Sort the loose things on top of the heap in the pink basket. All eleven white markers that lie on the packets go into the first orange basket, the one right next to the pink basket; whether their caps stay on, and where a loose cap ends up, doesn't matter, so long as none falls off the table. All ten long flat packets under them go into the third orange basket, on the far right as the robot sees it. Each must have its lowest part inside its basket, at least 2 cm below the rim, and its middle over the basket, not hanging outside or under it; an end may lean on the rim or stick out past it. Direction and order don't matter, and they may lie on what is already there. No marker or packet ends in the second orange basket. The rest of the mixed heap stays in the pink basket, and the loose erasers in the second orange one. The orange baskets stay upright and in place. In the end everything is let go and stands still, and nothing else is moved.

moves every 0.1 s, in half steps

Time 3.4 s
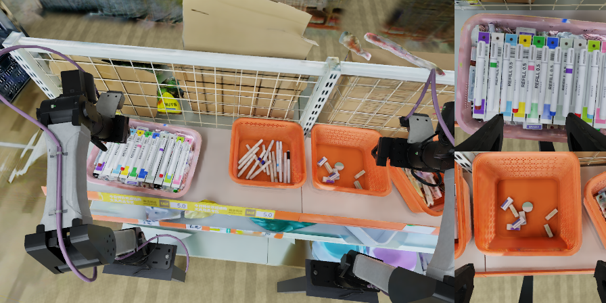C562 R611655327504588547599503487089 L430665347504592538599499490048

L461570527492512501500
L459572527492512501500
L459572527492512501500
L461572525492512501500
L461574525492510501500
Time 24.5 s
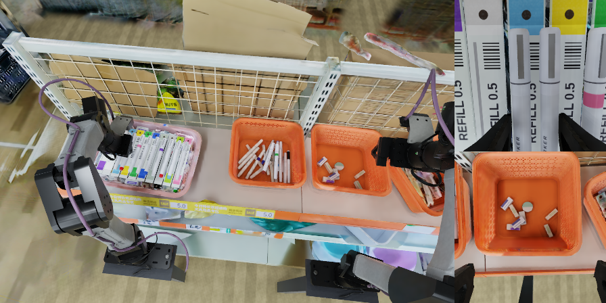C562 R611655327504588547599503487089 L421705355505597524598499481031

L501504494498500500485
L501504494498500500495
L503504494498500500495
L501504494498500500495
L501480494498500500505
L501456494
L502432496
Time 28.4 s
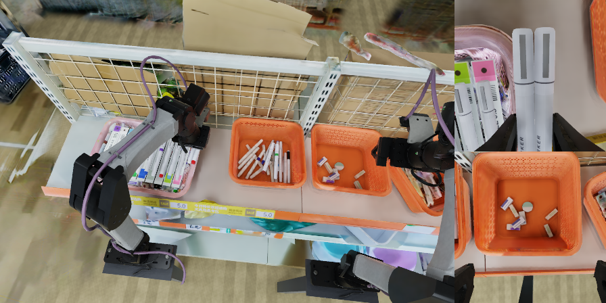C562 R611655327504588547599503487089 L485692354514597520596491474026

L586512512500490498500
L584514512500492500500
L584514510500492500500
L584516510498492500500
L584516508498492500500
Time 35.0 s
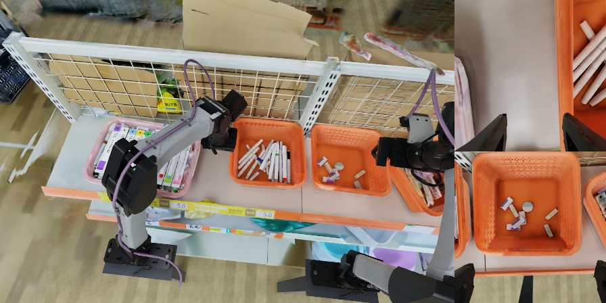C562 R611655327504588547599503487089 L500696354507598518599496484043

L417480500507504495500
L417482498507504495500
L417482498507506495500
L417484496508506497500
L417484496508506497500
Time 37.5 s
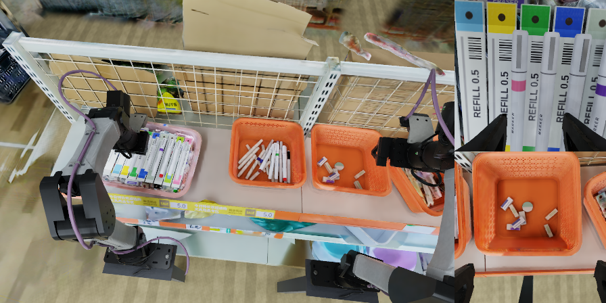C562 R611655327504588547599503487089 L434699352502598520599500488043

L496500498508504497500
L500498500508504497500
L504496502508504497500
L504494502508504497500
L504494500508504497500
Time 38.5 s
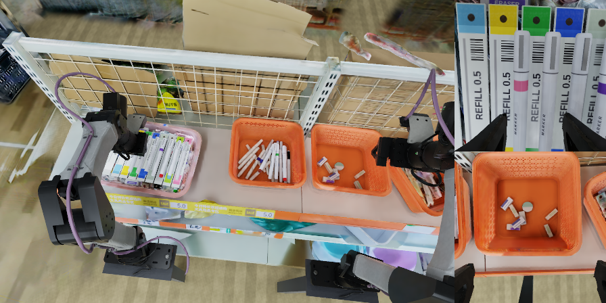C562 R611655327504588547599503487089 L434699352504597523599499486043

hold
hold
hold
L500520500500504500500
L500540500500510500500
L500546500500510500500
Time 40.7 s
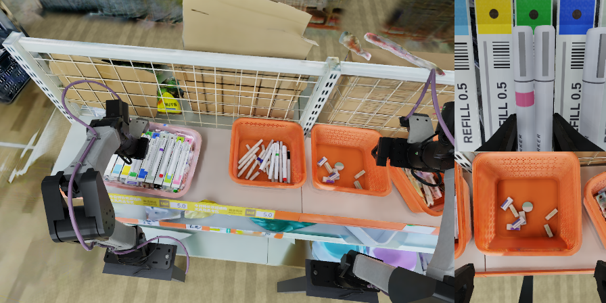C562 R611655327504588547599503487089 L434705352505597524598499482026

L502456496
L500432498
L500414500
L500430502
L500452498
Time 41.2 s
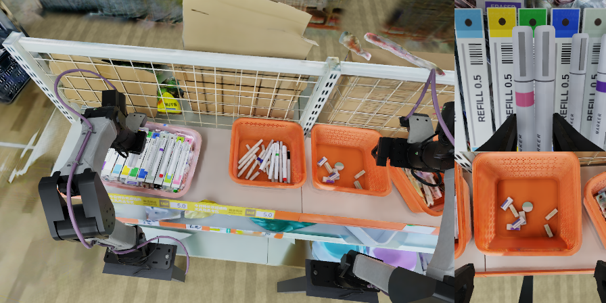C562 R611655327504588547599503487089 L434698352506598520598498482026

L499470494
L500470500508500501500
L499470506510500501500
L499468510512500503500
L499470510512500503500
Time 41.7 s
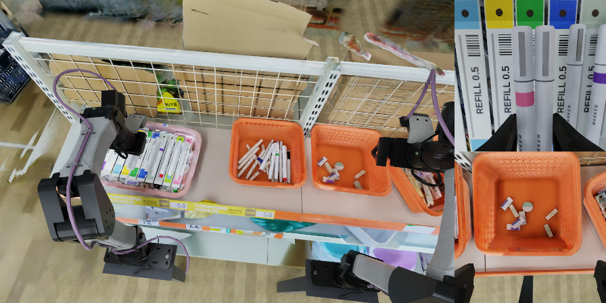C562 R611655327504588547599503487089 L434696351506598519598498482026

L499476510510500501500
L499486506
L498498504
hold
hold
L531502502
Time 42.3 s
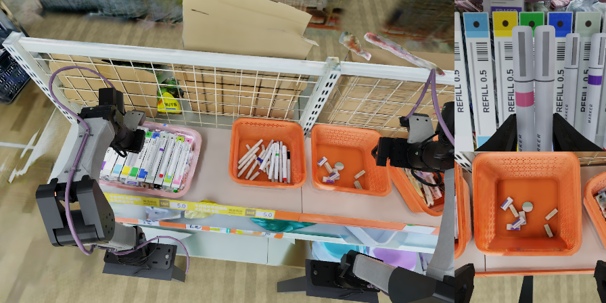C562 R611655327504588547599503487089 L434694352505597523598499482026

L561502505500502498500
L577502505
L581502506500498496500
L575502507500492496500
L576500511500492498500
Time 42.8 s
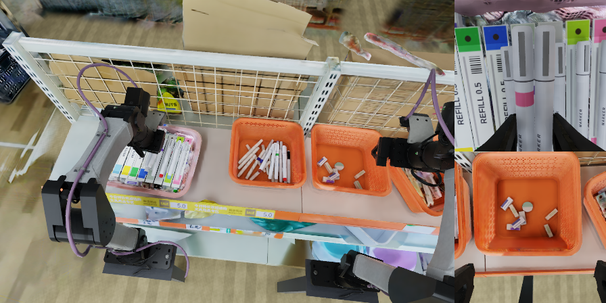C562 R611655327504588547599503487089 L451693352510597522597496476026

L576502515500490498500
L580506514498490498500
L576510513498490498500
L576510515498490498500
L576508515500490498500
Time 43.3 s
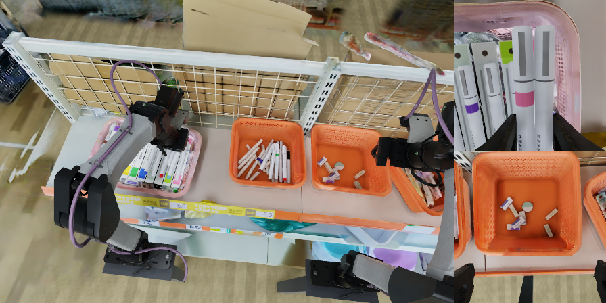C562 R611655327504588547599503487089 L469693352513597521596493475026

L579508517500490500500
L581510516500490500500
L581510516500490500500
L579510517500490500500
L579510517500492500500
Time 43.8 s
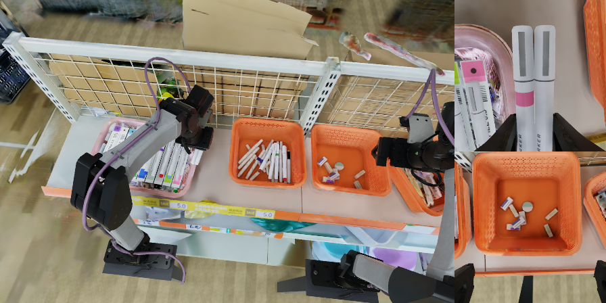C562 R611655327504588547599503487089 L487692353515597520596490474026

L579510517500492500500
L578512515498492500500
L578514513498492500500
L578516511498492500500
L574518509496494502500
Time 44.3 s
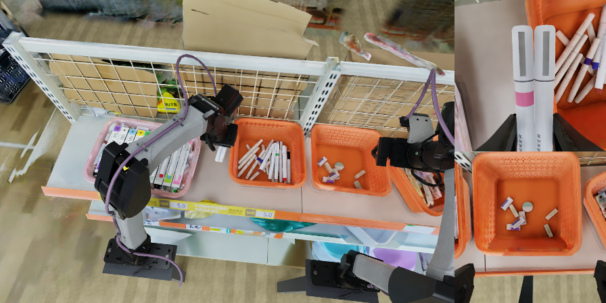C562 R611655327504588547599503487089 L506691355520596521595486473026

L573522507496494502500
L576524509497494504500
L573528505497494504500
L569542504497494504500
L561558503495492507500
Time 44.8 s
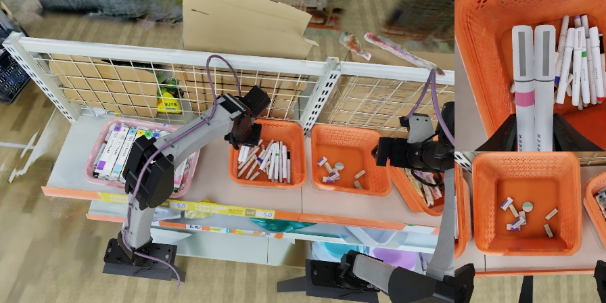C562 R611655327504588547599503487089 L524693356523595520595484472026

L549578504497492508500
L545588507499492508500
L537588506501494506500
L527568511502494504500
L522562511502494504500
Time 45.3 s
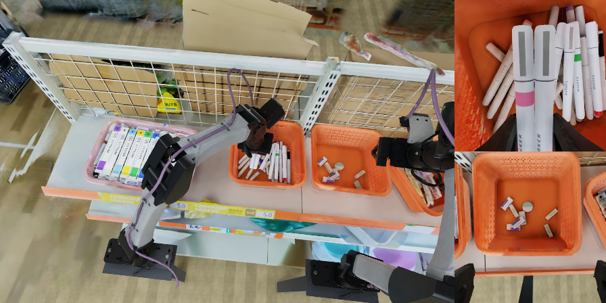C562 R611655327504588547599503487089 L533704355521596518595484473026

L515562510502494504500
L515564508503494506500
L513562506501494506500
L508558503501496508500
L505554505501496508500
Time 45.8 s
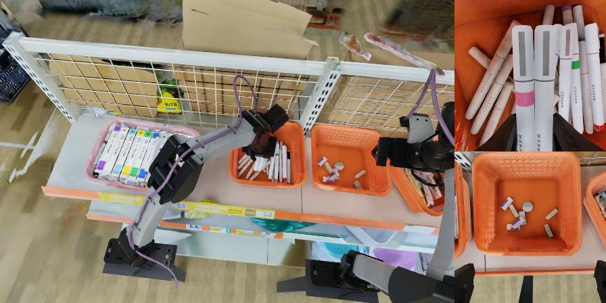C562 R611655327504588547599503487089 L537710355521596518595484473026

L503548506501496506500
L503546506501496506500
L503546506501496506500
L502546504501496506500
L500540504501496506500
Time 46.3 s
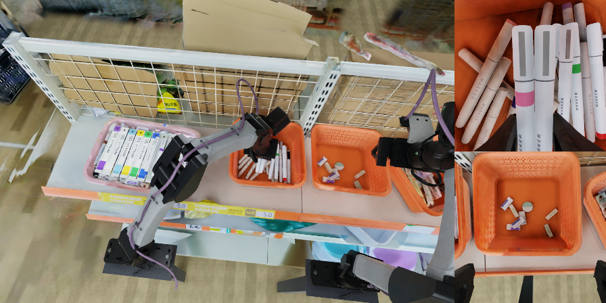C562 R611655327504588547599503487089 L538713355521596518595484474026

L497534504501496506500
L495532505501496506500
L495532505501496508500
L493532505501496508500
L492528503501496506500
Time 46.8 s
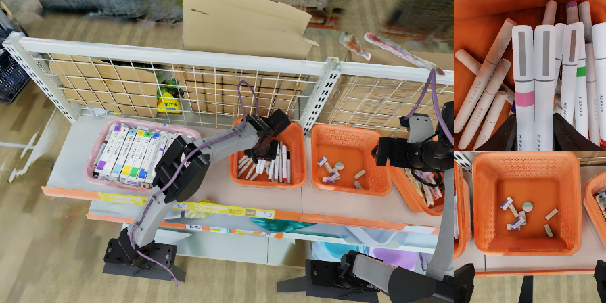C562 R611655327504588547599503487089 L538716356520596519596485475026

L494516501
L496506500
hold
hold
hold
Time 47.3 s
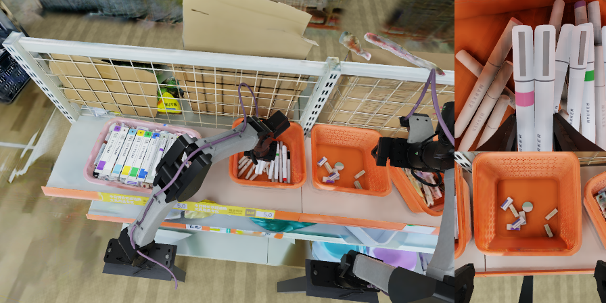C562 R611655327504588547599503487089 L538718356519596520596486476026

hold
hold
hold
L500496500500502500518
L500496500500502500518
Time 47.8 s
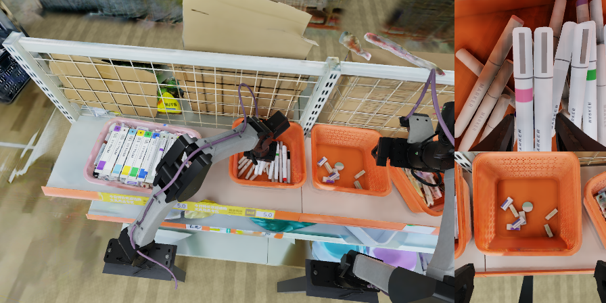C562 R611655327504588547599503487089 L538718356518596519596487476037

L500498500500502500512
hold
hold
hold
L480460500500500502500
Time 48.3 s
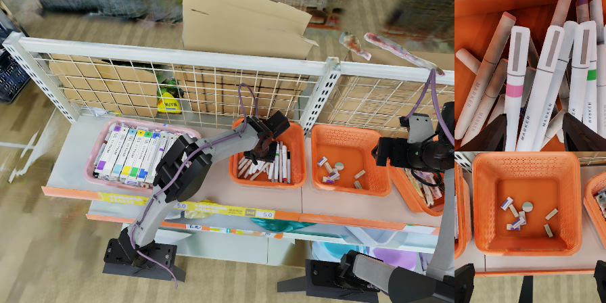C562 R611655327504588547599503487089 L538718356518596519596487476043

L460424503
L440388503500498504500
L428356507504498503500
L421364510504496502505
L416392502502498504505
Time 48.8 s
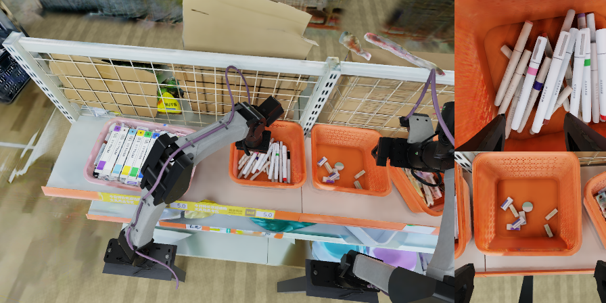C562 R611655327504588547599503487089 L528700357517596521596488477046

L407436493501498508500
L400468488499500510500
L395484485497500510500
L398486490501500508500
L403484494
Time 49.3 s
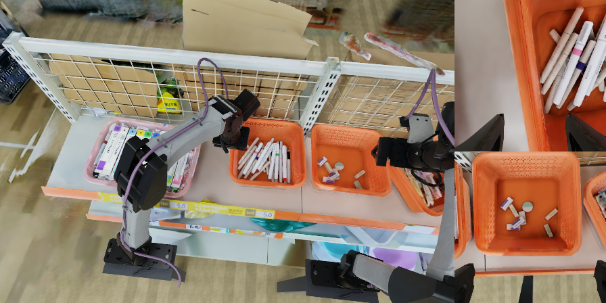C562 R611655327504588547599503487089 L510696354512598519597493479047

L407484495504500502500
L411484499506500501500
L415486500506502499500
L417490498506502499500
L415490498506502499500
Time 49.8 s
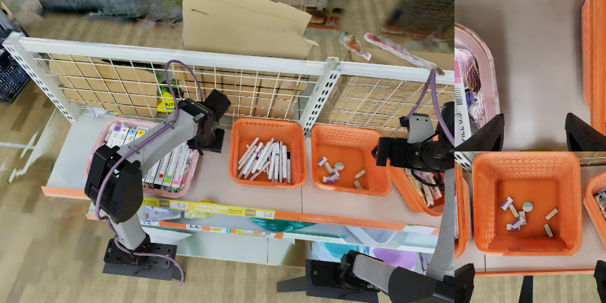C562 R611655327504588547599503487089 L490695353508598520598496481047

L415490496506502499500
L417490496506504499500
L419490496504504500500
L419490496504504500500
L421492494
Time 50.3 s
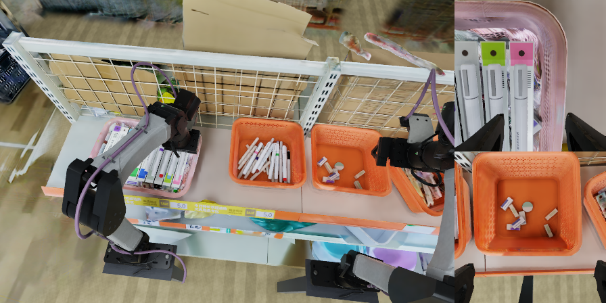C562 R611655327504588547599503487089 L472695352505598521599499483047

L418494492504506500500
L420494492504506500500
L429494493504506500500
L451494496504506498500
L463502496504508498500
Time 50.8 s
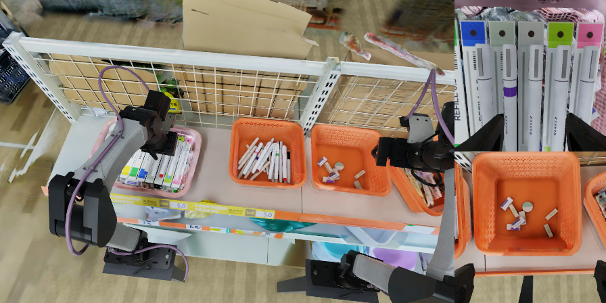C562 R611655327504588547599503487089 L456695350503598522599501484047

L469506498503506496500
L469510498503506496500
L474506499503504496500
L482502502505504495500
L486500502505504495500
